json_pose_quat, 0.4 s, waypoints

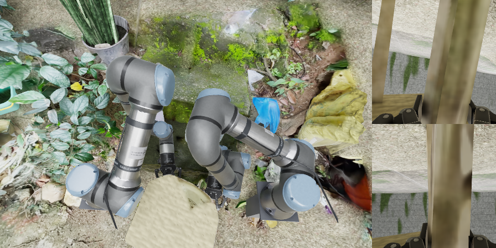R -54 -106 -113, -96 13 -26, -14 -99 1, 44. L 51 100 -111, -97 -15 -20, 18 -97 -18, 54. Camera -153 29 950, 47 1 -88, 5 -100 2
{"right": {"position": [-0.054, -0.106, -0.113], "rotation": [0.037, -0.790, 0.058, 0.609], "gripper": 0.044}, "left": {"position": [0.051, 0.100, -0.111], "rotation": [0.010, -0.763, -0.127, 0.633], "gripper": 0.054}}

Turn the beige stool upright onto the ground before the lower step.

{"right": {"position": [-0.043, -0.113, -0.126], "rotation": [0.035, -0.792, 0.058, 0.607], "gripper": 0.003}, "left": {"position": [0.062, 0.094, -0.123], "rotation": [0.008, -0.764, -0.127, 0.632], "gripper": 0.012}}
